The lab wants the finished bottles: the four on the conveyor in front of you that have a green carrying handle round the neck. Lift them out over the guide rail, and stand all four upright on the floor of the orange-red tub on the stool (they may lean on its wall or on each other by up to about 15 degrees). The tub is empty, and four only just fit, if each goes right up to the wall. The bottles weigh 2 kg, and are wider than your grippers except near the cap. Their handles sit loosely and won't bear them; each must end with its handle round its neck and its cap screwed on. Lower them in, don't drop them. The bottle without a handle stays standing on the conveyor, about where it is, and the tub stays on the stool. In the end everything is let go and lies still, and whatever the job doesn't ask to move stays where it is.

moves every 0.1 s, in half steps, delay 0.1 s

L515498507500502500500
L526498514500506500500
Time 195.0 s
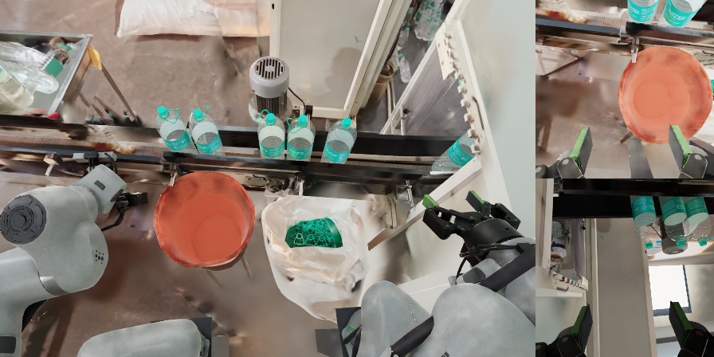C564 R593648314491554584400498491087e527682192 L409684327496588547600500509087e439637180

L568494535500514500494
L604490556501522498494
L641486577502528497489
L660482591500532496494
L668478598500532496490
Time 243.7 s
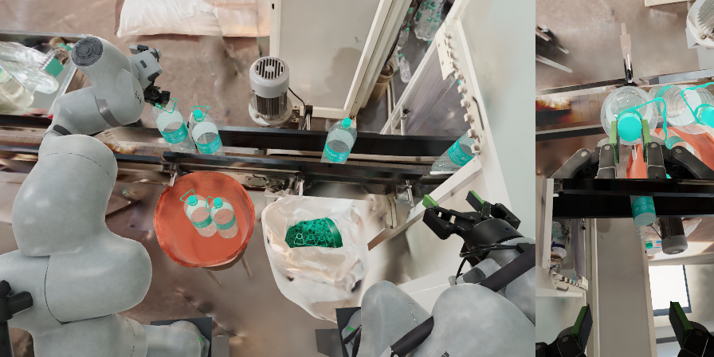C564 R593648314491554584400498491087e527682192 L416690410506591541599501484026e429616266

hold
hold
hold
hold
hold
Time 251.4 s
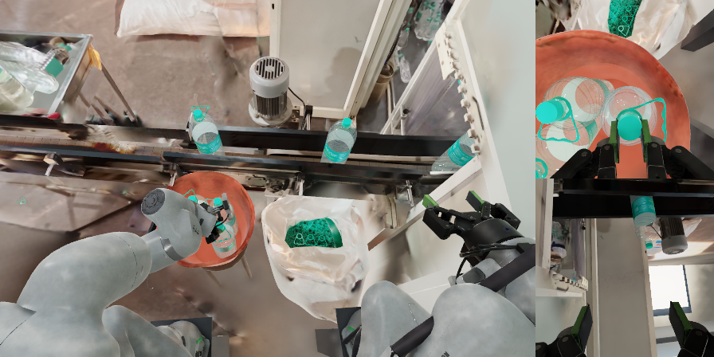C564 R593648314491554584400498491087e527682192 L459755329531594512533501406026e425612242

L507494497
L506494499
L504496500
L502496501
L502498501
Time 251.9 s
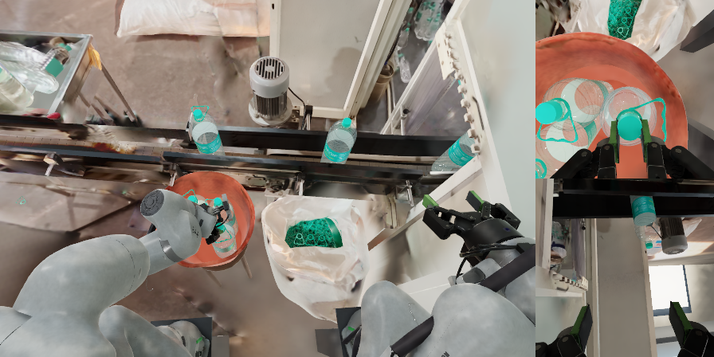C564 R593648314491554584400498491087e527682192 L459754328532594512533501405026e425612241

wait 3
L499506502
L499512502
L499520502
L501528503
L499534502
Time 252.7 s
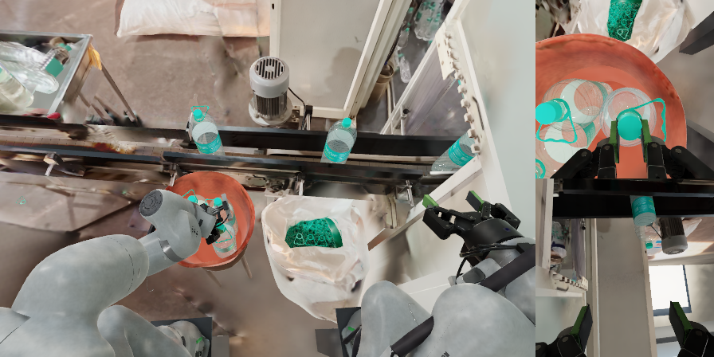C564 R593648314491554584400498491087e527682192 L460754328534593512533500406026e424612241

L495542504
L486546503499500506490
L479550503498502511490
L469548504497502512490
L462542507497500512490
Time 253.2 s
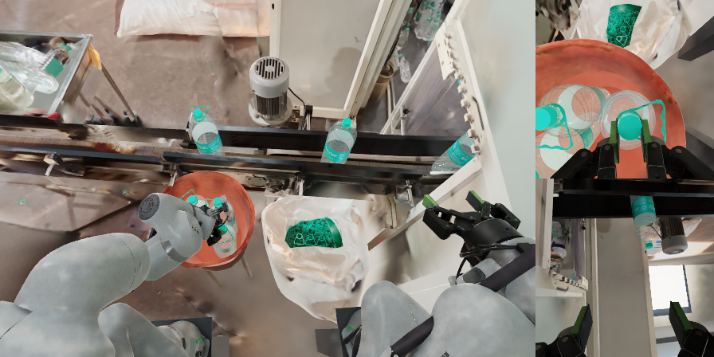C564 R593648314491554584400498491087e527682192 L461756327537592512533499406026e424612243

L457536508498500511490
L455530512498500511490
L459528512499500509490
L465526511499502509490
L469526509499502509526
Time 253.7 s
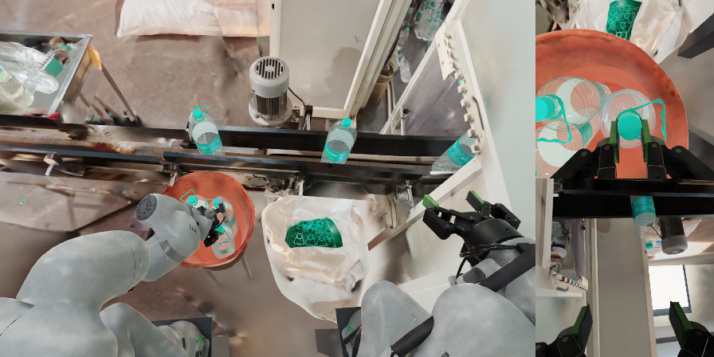C564 R593648314491554584400498491087e527682192 L458757327537592512534499406026e424612244

L470526510498502511526
L472526511498502511526
L472528506498502511520
L468542487494502513507
L467550474491502514500
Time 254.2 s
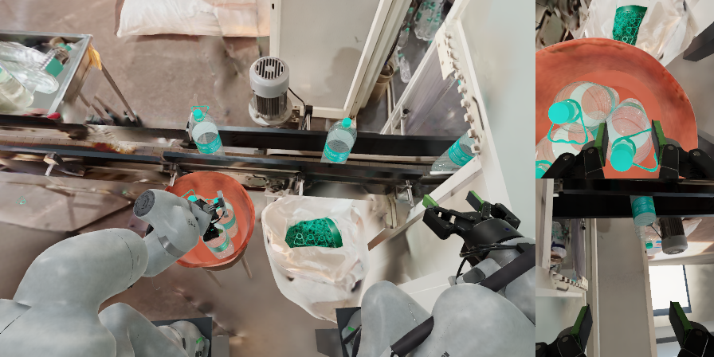C564 R593648314491554584400498491087e527682192 L458754332537592515533502406052e425612244

L470550472491502514500
L475546475493502512500
L483534482494500510500
L489522491497500508500
L497508498
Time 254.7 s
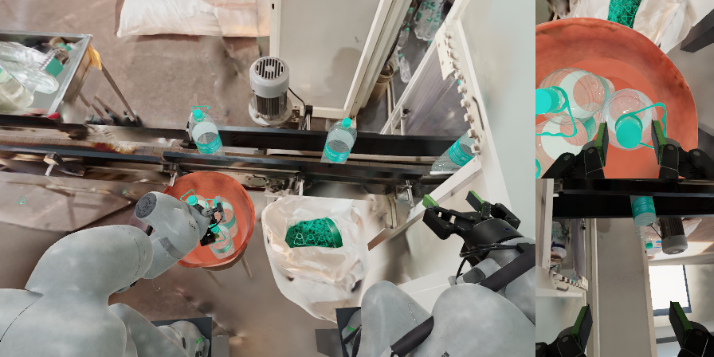C564 R593648314491554584400498491087e527682192 L454760328533594511532500405052e427612247

hold
L504474500
L503454502
L503408502
L508366498503498492500
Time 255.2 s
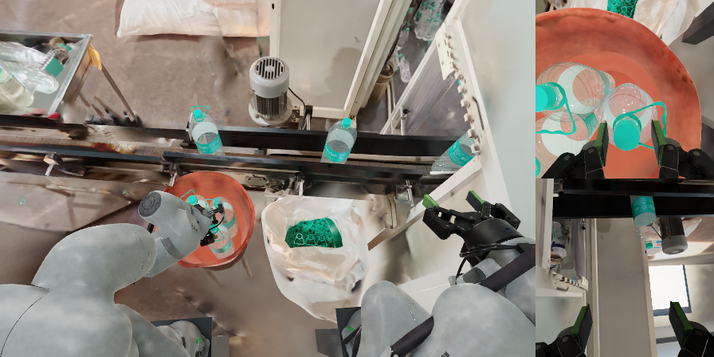C564 R593648314491554584400498491087e527682192 L453759329528595510531501405052e427612244

L509330501502496489500
L506308506505496489500
L498302525505484492500
L495308542505474496500
L489324571503458499510e518514433
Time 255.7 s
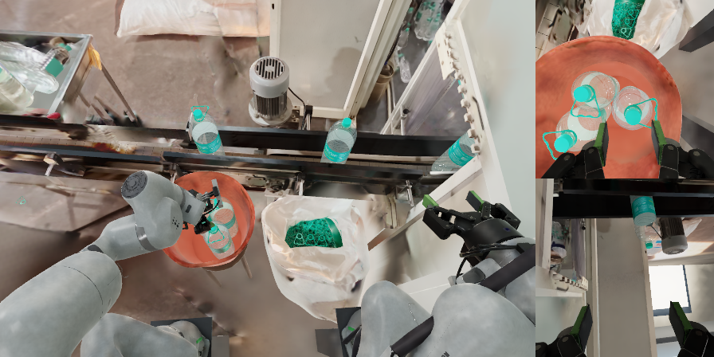C564 R593648314491554584400498491087e527682192 L454730334532594513537501407052e422614223

L486338593501448503510e532502482
L482350611498444503515
L478358621495442504506
L478364630494440501505
L475370638496440500500
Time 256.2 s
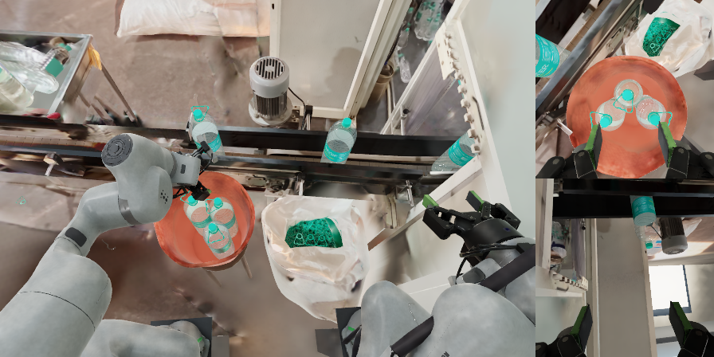C564 R593648314491554584400498491087e527682192 L452701352524593527567504426067e427614220

L473382648497438498500
L473392656499436497500
L472428662499440497500
L473458667499446497500
L472500664500454496500
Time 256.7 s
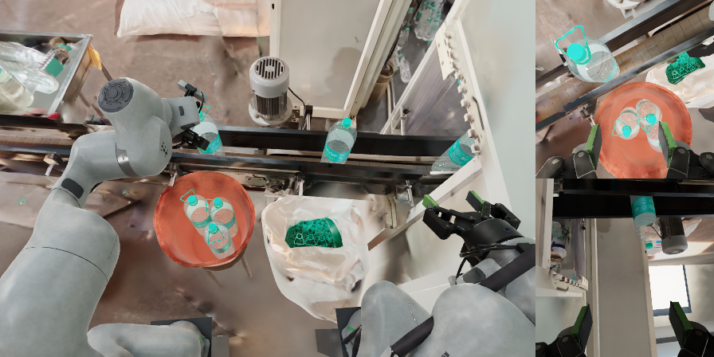C564 R593648314491554584400498491087e527682192 L448684378515592536590503456067e431612236

L472526664502460497500
L477532634502470497500
L481524606501478498500
L486504567500486500500
L488486538502490501500
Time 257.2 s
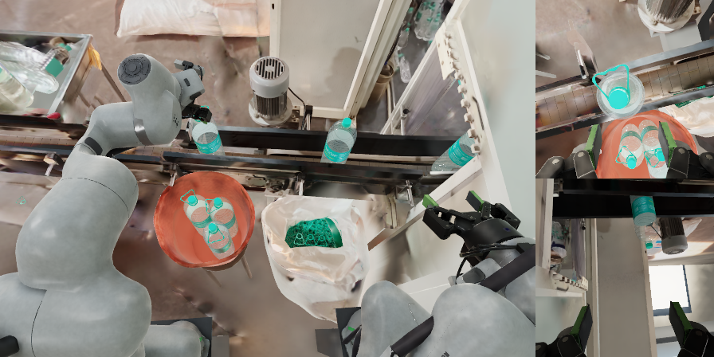C564 R593648314491554584400498491087e527682192 L445693399511592538596500472067e433613255

L490474520503494502500
L489472510503494502500
L489474507
L490476505
L491480504
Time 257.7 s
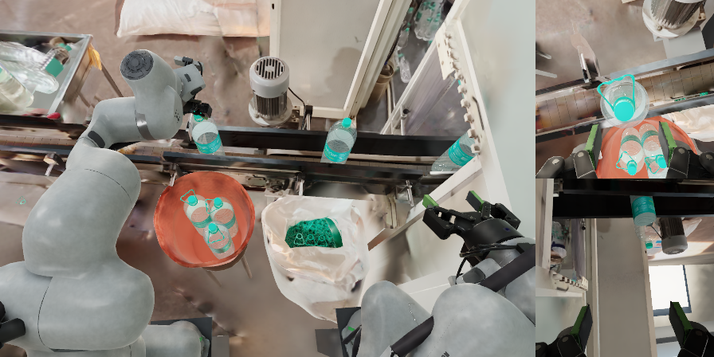C564 R593648314491554584400498491087e527682192 L445691402510591540597501474067e433614258

L494486501
L498494496
L499498494
L500500493
L500500493
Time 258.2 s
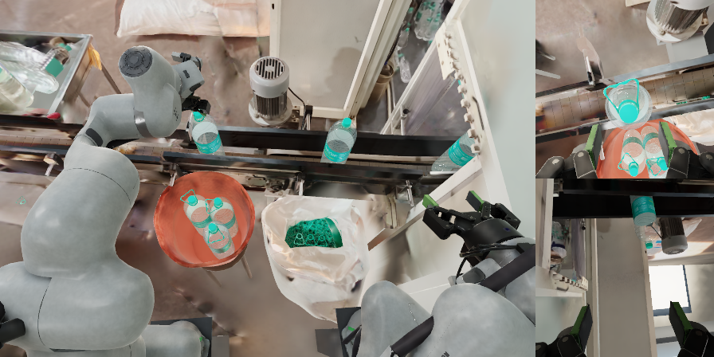C564 R593648314491554584400498491087e527682192 L444689403509591541597502475067e433614258

L500500493
L499500494
L500500496
hold
hold
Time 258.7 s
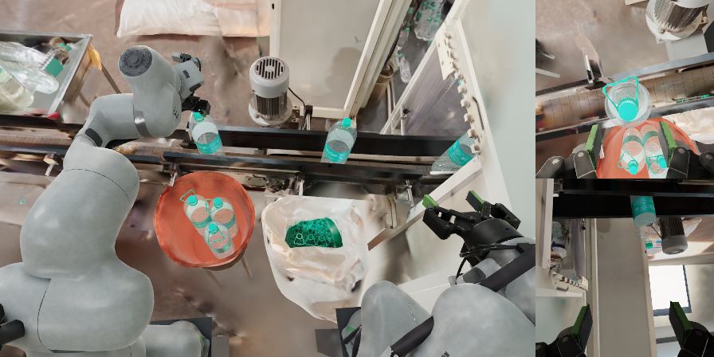C564 R593648314491554584400498491087e527682192 L444689402509591540597501475067e433614259

hold
L501512503
L501522506
L504546517
L507568526
L508572533
L510568537
L509548531
L507530526
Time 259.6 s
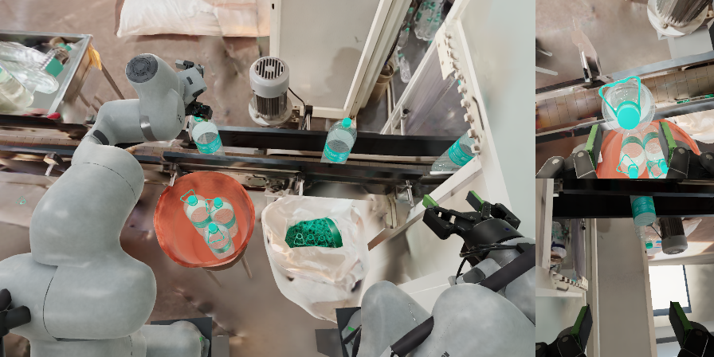C564 R593648314491554584400498491087e527682192 L444699404509592538597501475067e433615262

L508514521
L507508519
L507508519504502500460
L507508519504502500460
L507508516503502499460
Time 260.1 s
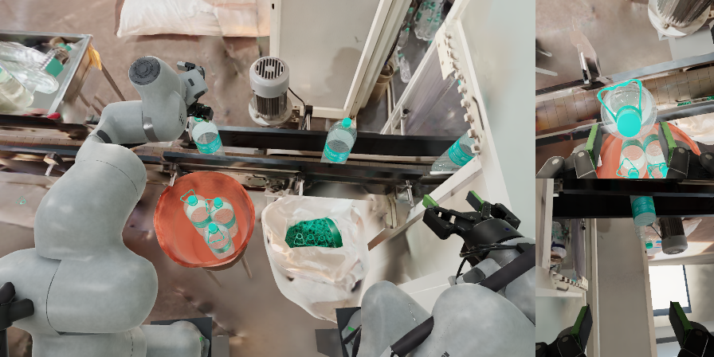C564 R593648314491554584400498491087e527682192 L444699405509592539597501475051e433615263

L504510512503502499460
L504506509500502500464
L504504505500502500472
L502504504500502500473
L502504504500502500473
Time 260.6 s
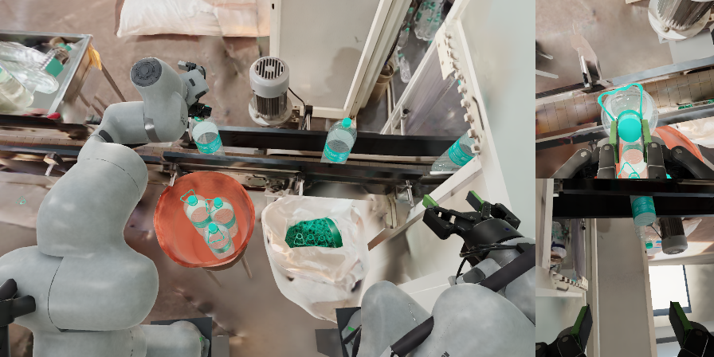C564 R593648314491554584400498491087e527682192 L445700406509591540597502475026e433616265

L502504504
L502504504
L502504504
L503504502
L504488509
L505472515
L504456519
L503442521
L502432515
L500422512
L498420503
